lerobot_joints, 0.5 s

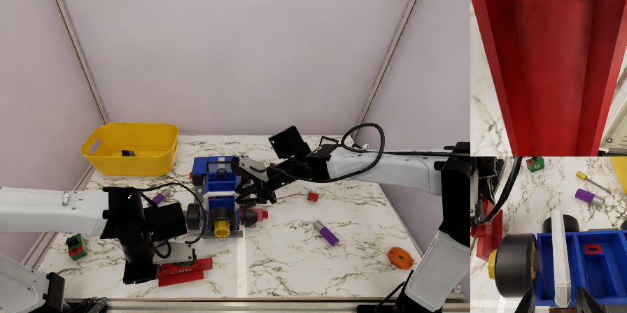R joints 44 99 71 -18 -40 -32, 250 -17 160, -5 83 -55, 100 4 -3, 33. L joints -68 82 52 -63 1 12, 83 206 59, -3 6 -100, -98 -21 1, 11. Camera -161 -1 647, 76 0 -65, 0 -100 1
{"right_j1.pos": 43.7, "right_j2.pos": 99.2, "right_j3.pos": 70.6, "right_j4.pos": -17.8, "right_j5.pos": -40.3, "right_j6.pos": -31.6, "right_grip.pos": 35, "left_j1.pos": -67.6, "left_j2.pos": 82.2, "left_j3.pos": 51.8, "left_j4.pos": -62.9, "left_j5.pos": 0.7, "left_j6.pos": 11.6, "left_grip.pos": 11}

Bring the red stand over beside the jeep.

{"right_j1.pos": 44.4, "right_j2.pos": 99.5, "right_j3.pos": 72.5, "right_j4.pos": -14.7, "right_j5.pos": -41.1, "right_j6.pos": -30.1, "right_grip.pos": 36, "left_j1.pos": -68.7, "left_j2.pos": 96.0, "left_j3.pos": 65.7, "left_j4.pos": -59.1, "left_j5.pos": 0.4, "left_j6.pos": 19.3, "left_grip.pos": 0}
